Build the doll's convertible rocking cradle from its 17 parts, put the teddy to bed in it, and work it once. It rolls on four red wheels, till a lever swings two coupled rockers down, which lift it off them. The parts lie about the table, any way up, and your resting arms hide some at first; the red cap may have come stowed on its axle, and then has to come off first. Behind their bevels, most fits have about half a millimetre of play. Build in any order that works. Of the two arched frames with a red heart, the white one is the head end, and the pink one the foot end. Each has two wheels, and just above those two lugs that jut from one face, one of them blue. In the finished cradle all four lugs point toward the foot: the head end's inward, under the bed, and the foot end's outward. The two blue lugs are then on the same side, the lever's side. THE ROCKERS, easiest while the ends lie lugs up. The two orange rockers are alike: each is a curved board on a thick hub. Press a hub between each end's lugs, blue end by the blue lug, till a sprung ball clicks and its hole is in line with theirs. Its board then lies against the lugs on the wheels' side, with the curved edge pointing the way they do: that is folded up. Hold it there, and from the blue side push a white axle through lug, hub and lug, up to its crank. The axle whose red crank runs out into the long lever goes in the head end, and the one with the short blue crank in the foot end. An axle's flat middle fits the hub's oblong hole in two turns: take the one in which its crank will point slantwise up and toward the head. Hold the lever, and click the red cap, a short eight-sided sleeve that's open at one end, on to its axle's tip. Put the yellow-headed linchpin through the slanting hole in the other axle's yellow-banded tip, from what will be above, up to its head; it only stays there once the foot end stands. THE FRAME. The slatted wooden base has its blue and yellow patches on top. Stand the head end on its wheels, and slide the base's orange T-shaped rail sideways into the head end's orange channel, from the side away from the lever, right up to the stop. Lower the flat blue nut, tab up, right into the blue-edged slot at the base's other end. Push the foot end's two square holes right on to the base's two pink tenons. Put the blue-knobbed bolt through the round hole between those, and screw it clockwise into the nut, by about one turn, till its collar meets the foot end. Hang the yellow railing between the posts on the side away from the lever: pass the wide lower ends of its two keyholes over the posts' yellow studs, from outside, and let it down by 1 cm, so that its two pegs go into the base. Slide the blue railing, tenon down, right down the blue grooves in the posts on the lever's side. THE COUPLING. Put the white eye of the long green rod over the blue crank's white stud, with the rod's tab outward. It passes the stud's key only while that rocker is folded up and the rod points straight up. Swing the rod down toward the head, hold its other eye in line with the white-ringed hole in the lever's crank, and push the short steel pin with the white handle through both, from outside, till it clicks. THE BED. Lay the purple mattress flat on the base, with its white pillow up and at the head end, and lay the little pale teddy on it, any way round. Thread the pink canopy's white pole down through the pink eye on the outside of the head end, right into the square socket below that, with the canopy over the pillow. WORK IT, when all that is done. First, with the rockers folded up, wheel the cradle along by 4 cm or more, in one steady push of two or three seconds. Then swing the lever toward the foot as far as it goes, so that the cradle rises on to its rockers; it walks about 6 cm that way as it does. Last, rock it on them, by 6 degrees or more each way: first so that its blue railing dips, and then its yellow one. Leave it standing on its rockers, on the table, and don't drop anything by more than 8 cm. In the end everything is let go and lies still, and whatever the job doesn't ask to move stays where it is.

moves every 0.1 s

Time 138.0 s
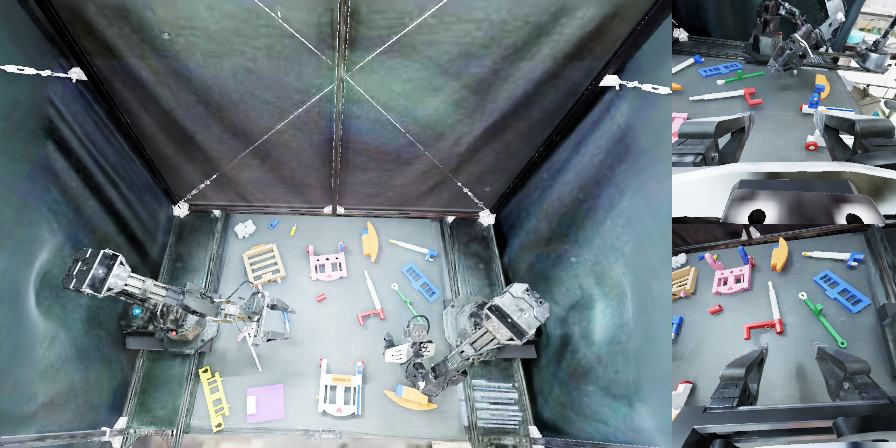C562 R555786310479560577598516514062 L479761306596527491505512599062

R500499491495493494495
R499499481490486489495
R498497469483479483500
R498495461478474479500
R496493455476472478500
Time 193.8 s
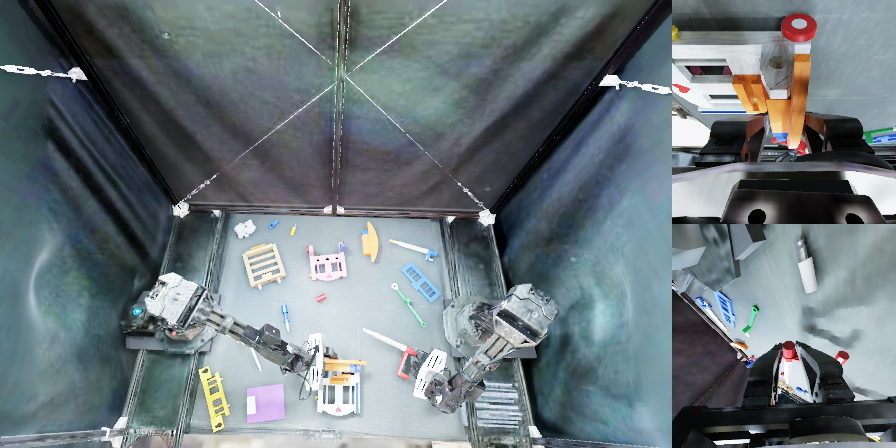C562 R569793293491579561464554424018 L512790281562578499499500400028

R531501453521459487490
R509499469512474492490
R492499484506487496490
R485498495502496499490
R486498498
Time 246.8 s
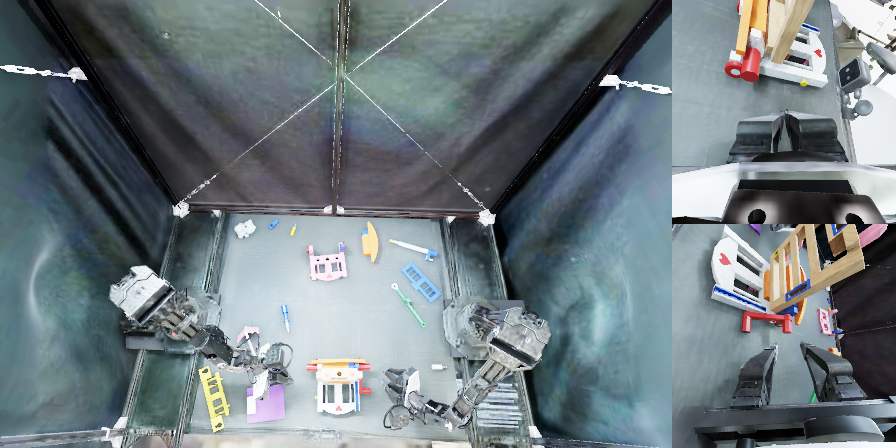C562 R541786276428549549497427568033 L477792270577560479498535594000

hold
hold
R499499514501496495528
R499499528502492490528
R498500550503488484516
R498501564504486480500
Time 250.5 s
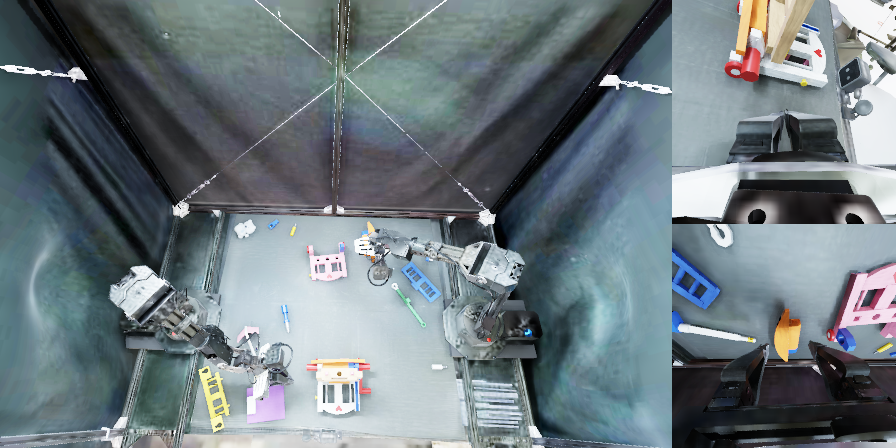C562 R539788378498597525400500494060 L477792270577560479498535594000

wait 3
R499510503
R499519505
R500523506
R502523505
R504521503
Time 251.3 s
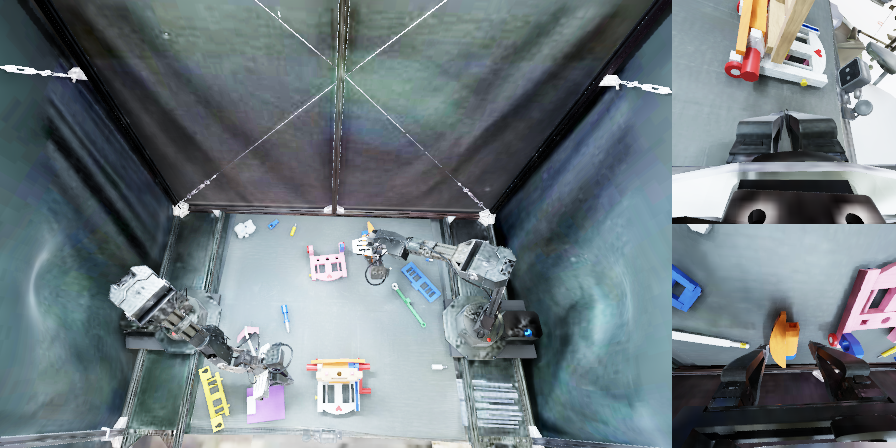C562 R537794381497597526400498493060 L477792270577560479498535594000

R505520502
R506518502
R506515501
R505512500
R506510499
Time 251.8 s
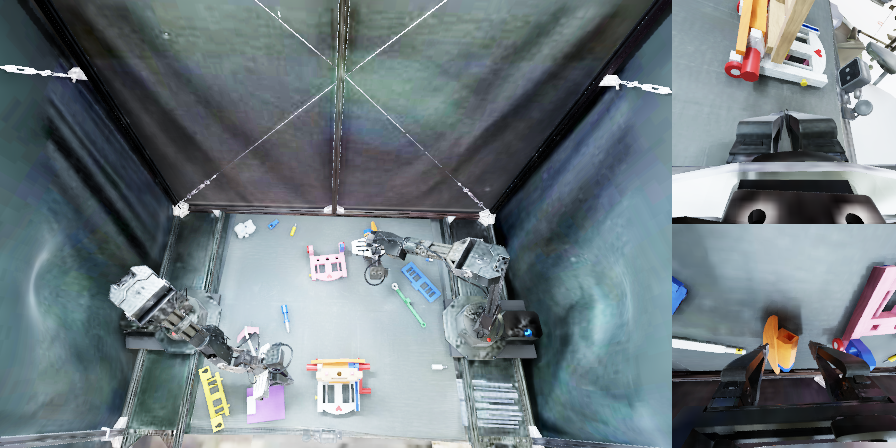C562 R537798382496596526400498493060 L477792270577560479498535594000

R506510498
R506510498
R506509498
R506509498
R506509498
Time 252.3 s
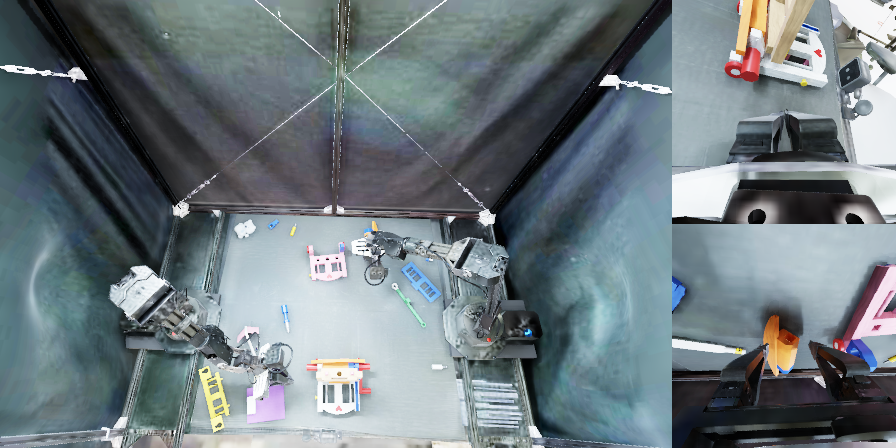C562 R537799383497596526400498493060 L477792270577560479498535594000

R506509498
R506508498
R506508498
R506508498
R506508498
R506508498
R506508498
R506508498
R506502496
R506495494
R506485491
R505475489
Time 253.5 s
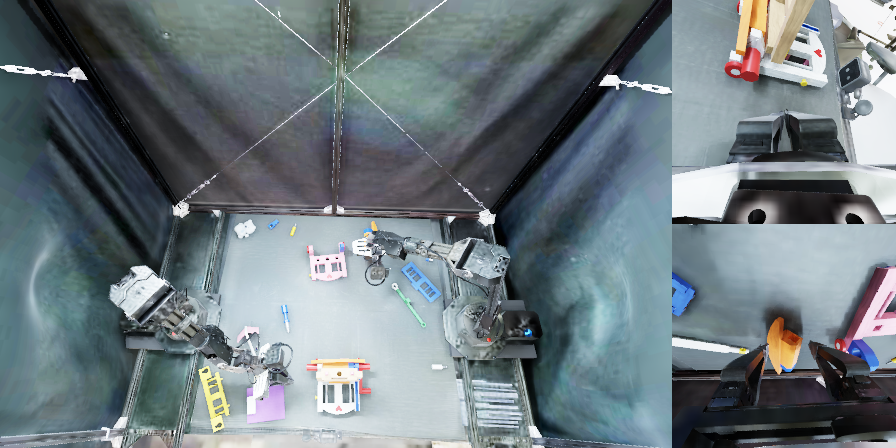C562 R539797382498597525400500494060 L477792270577560479498535594000

R503471490
R501473490
R499479492
R498483494
R497488495
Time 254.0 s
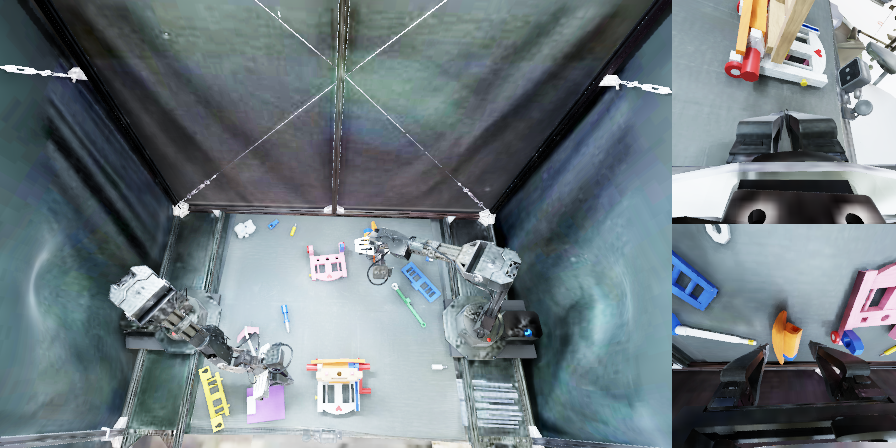C562 R540790380499597525400501495060 L477792270577560479498535594000

R497491496
R497493497
R497493498
R497493498
R498494497
R498495498
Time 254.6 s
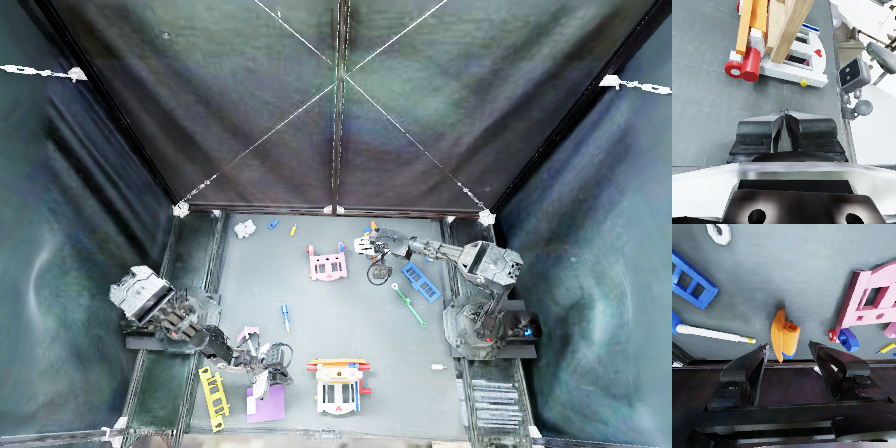C562 R539788379498597525400500495060 L477792270577560479498535594000

R499497498
hold
hold
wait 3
R506503504
R512505507498501499500
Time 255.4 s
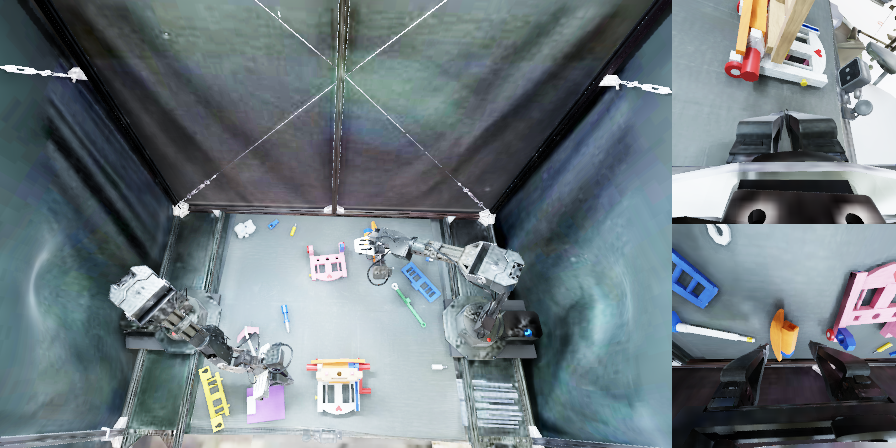C562 R539788379498597526400499494060 L477792270577560479498535594000

R521508512497502499500
R528511516496504499500
R532512518496505499500
R531512517496505499500
R525512513497503500500
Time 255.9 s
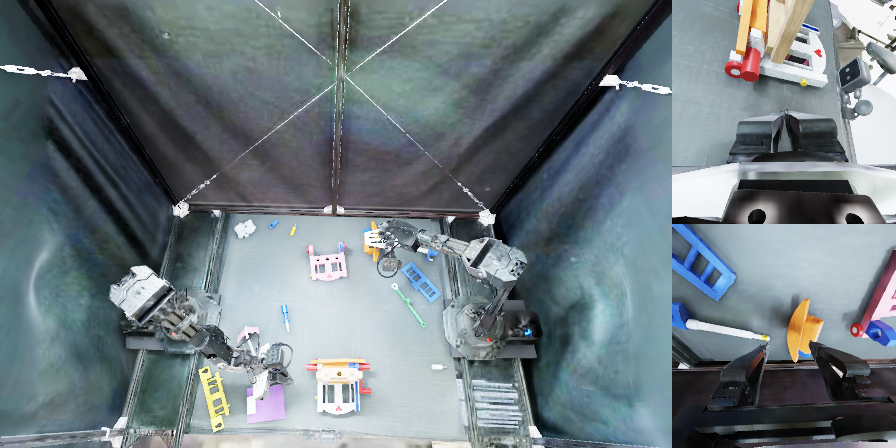C562 R549791386499598521400500497060 L477792270577560479498535594000

R519513509497503500500
R510513504
R505514501
R500513499
R497512498
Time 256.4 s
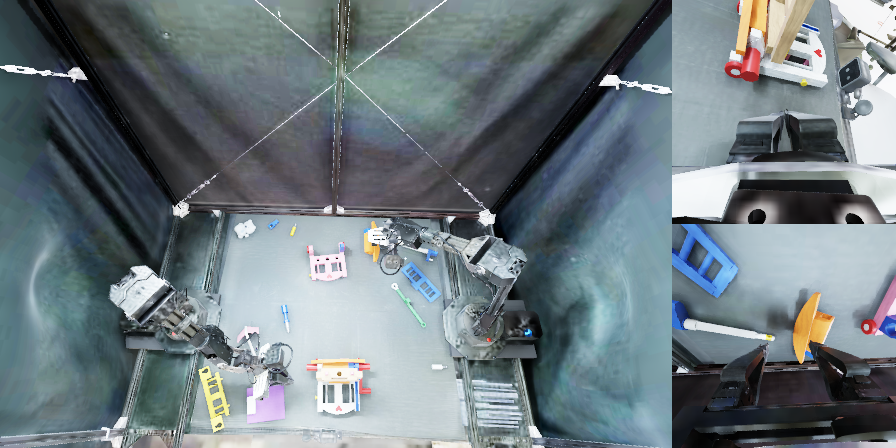C562 R551794388498598520400499498060 L477792270577560479498535594000

R494509498
R491506498
R489505499
R489505500
R490504500
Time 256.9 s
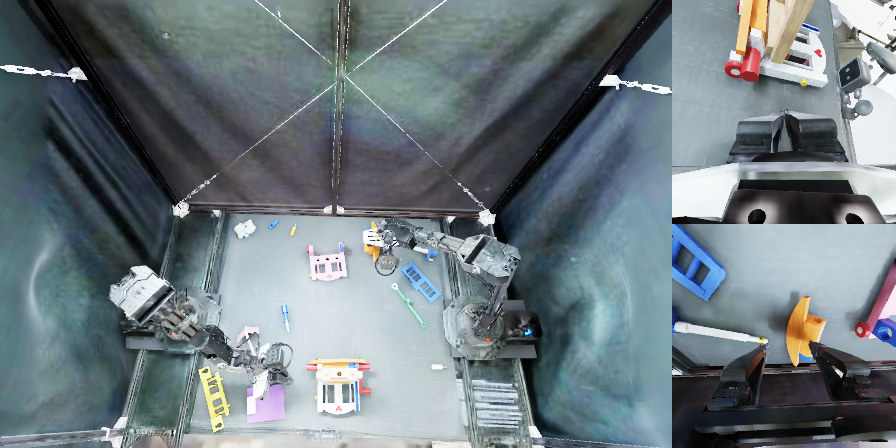C562 R547794387499598520400499498060 L477792270577560479499535594000

R490502500
R492497499
R492493497500501499500
R488496492502501499500
R484500486504501499500
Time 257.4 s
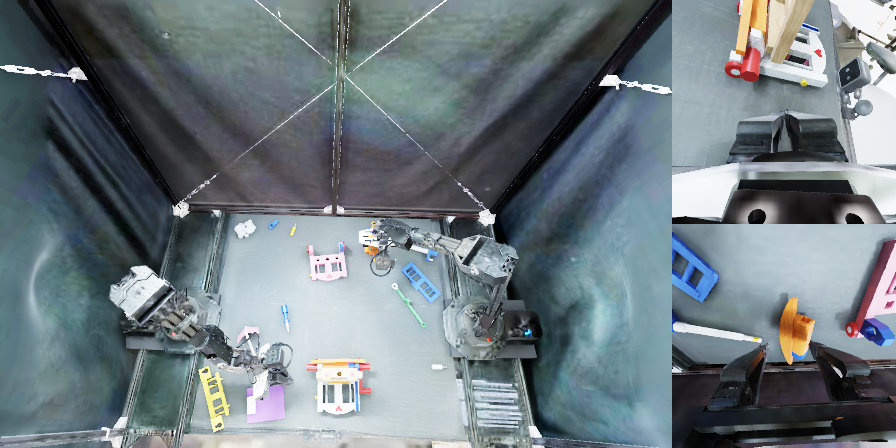C562 R543792385500598521400500499060 L477792270577560479499535594000

R482502485504500499500
R484503486504499499500
R489504491
R493504495
R497505498
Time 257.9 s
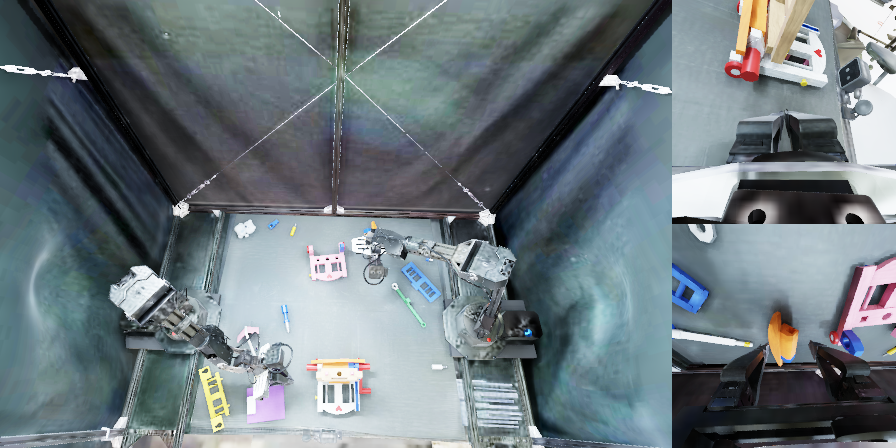C562 R538792380500597525400500498060 L477792270577560479499535594000

R498504501
R499505501
R499504501
R499505501
R499505501
R500503501
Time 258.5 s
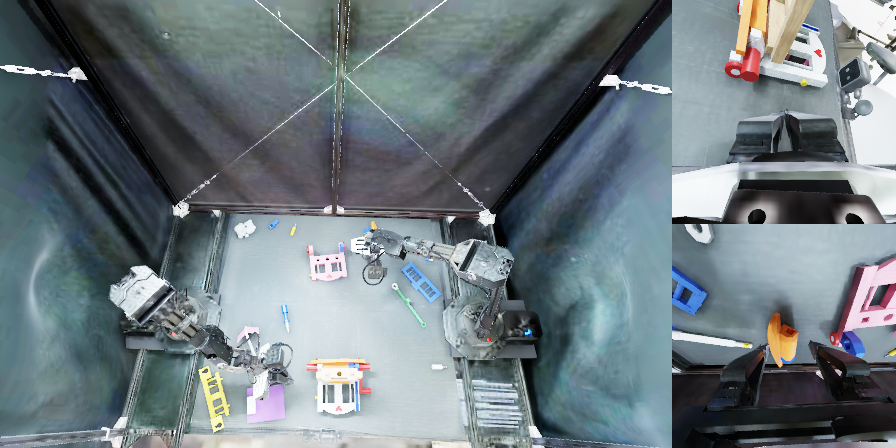C562 R538793380501597525400501498060 L477792270577560479499535594000

hold
hold
hold
R508500504
R516500508499501500500
R529499514497501500500
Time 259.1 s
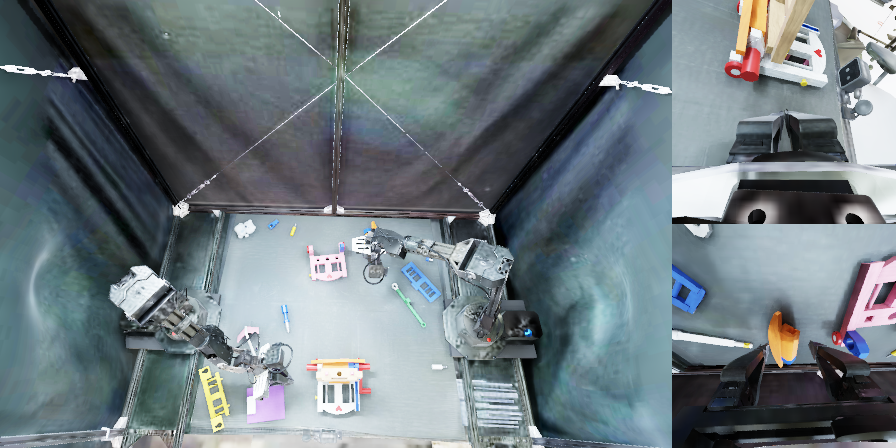C562 R539794382500597524400501498060 L477792270577560479499535594000

R538497518496501501500
R538497518496501501500
R535499514496501501500
R523505507
R512509501
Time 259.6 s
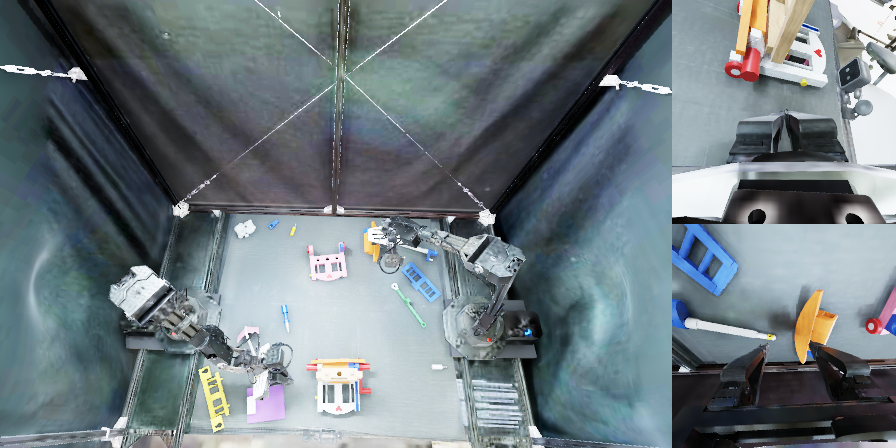C562 R552794389500598520400500500060 L477792270577560479499535594000

R502508498
R498507496
R494506496
R490504496
R488501497
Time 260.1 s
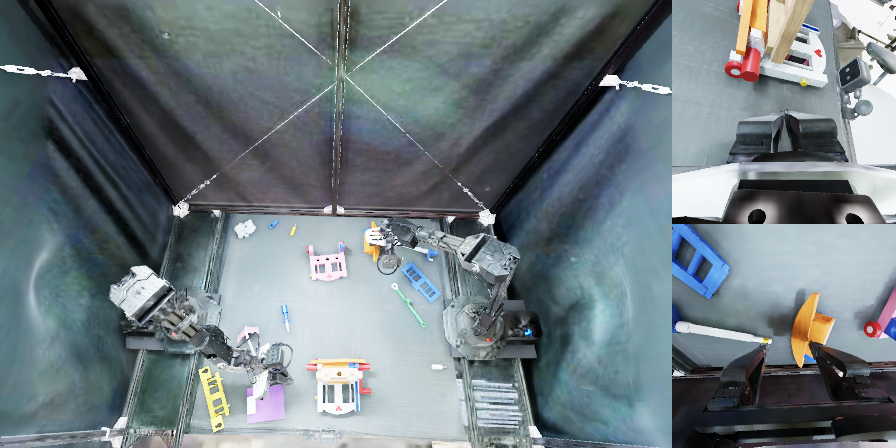C562 R549796389499598519400500499060 L477792270577560479499535594000

R488500498
R488500498
R488500498
R488501498
R488500499
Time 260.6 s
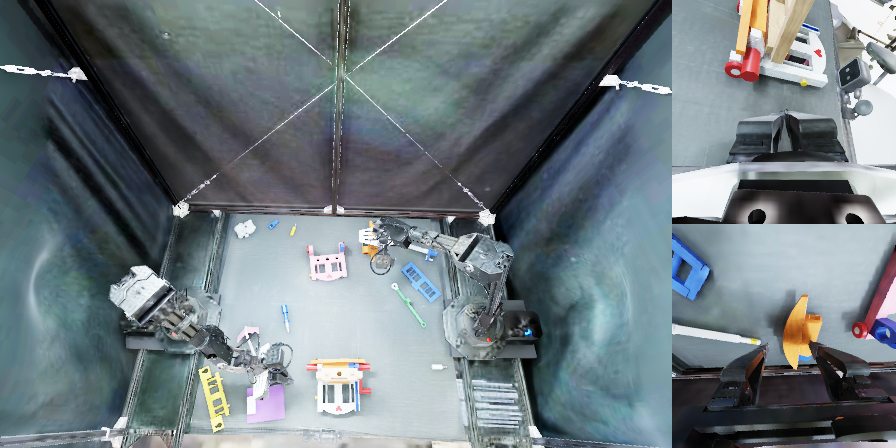C562 R544796388499598519400500499060 L477792270577560479499535594000

R490493498
R493486498
R493489492502500500500
R490492485504500500500
R489494481505499500500
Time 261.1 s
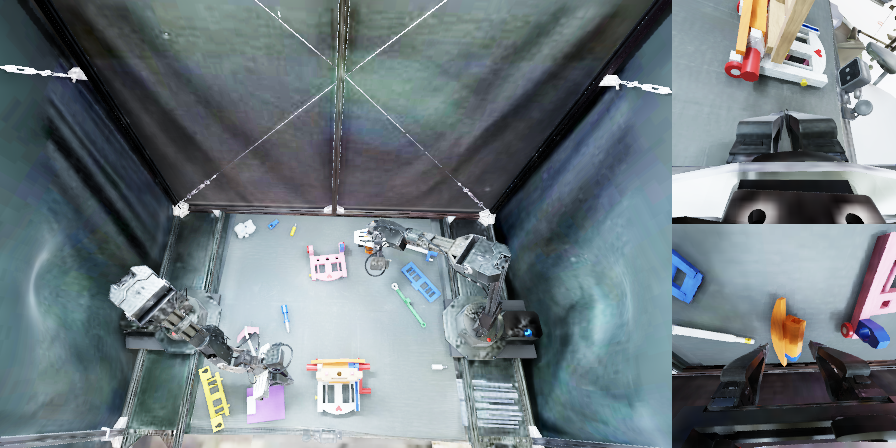C562 R540794387501598521400500501060 L477792270577560479499535594000

R491497480504499500500
R496498486503499500500
R499498490
R501497495
R503497497
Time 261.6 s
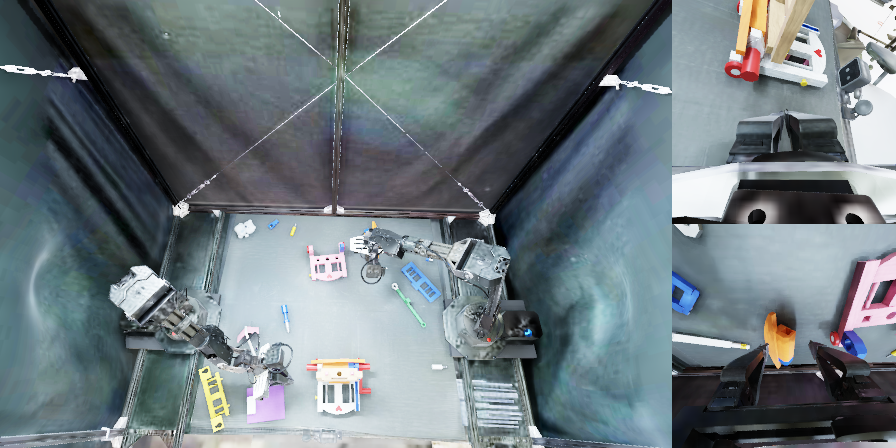C562 R537794382500597525400501499060 L477792270577560479499535594000

R503496497
R503496497
R503496497
R503497497
R502498498
R502499499
